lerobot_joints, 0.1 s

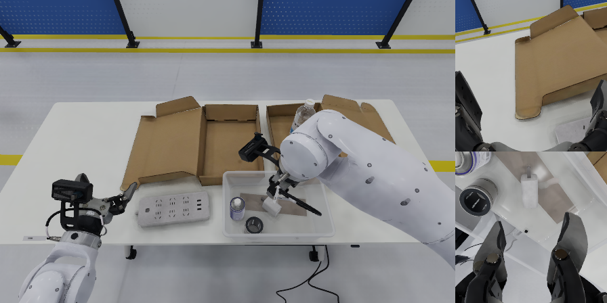R joints -17 -66 21 -82 -29 8 87, 484 -94 160, 14 9 -99, 70 -71 3, 57. L joints 97 -66 -92 -103 76 -1 0, 494 334 184, 100 -8 -6, -8 -99 -13, 119. Camera 222 28 701, 57 2 -82, 1 -100 -1
{"right_j1.pos": -16.9, "right_j2.pos": -65.7, "right_j3.pos": 21.5, "right_j4.pos": -82.3, "right_j5.pos": -29.1, "right_j6.pos": 8.1, "right_j7.pos": 86.9, "right_grip.pos": 48, "left_j1.pos": 96.7, "left_j2.pos": -65.9, "left_j3.pos": -92.3, "left_j4.pos": -103.1, "left_j5.pos": 75.6, "left_j6.pos": -0.8, "left_j7.pos": 0.3, "left_grip.pos": 100}

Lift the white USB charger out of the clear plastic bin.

{"right_j1.pos": -17.5, "right_j2.pos": -70.4, "right_j3.pos": 18.9, "right_j4.pos": -72.2, "right_j5.pos": -28.7, "right_j6.pos": 4.0, "right_j7.pos": 85.7, "right_grip.pos": 48, "left_j1.pos": 96.7, "left_j2.pos": -65.9, "left_j3.pos": -92.3, "left_j4.pos": -103.1, "left_j5.pos": 75.6, "left_j6.pos": -0.8, "left_j7.pos": 0.3, "left_grip.pos": 100}
